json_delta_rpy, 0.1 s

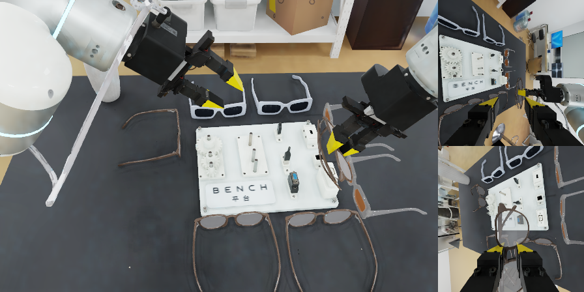R 521 -178 197, 0 51 -86, -4 -86 -51, 17. L 559 17 295, 2 -78 -62, 0 -62 78, 44. Camera 110 35 685, 65 -1 -76, -1 -100 0

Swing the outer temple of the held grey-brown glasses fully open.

{"right": {"position": {"x": -0.3, "y": 22.8, "z": 7.2}, "rotation": {"roll": 0.8, "pitch": -0.3, "yaw": 0.1}, "grip": 0.00}, "left": {"position": {"x": 0.2, "y": -7.4, "z": -4.4}, "rotation": {"roll": -0.1, "pitch": 0.0, "yaw": -0.2}}}
